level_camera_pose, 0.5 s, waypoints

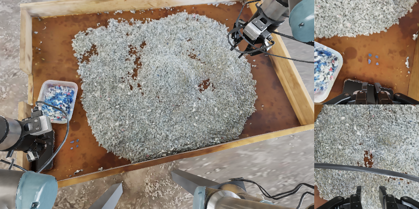R 341 480 371, 0 100 0, -65 0 76, 34. L -325 593 52, -1 100 0, 35 0 -94, 16. Camera 730, 8 95 31, 100 -9 0
R585620343500600500435500576034 L419648263499600500535500406016

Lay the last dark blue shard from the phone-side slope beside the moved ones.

L418646263499600500535500407016
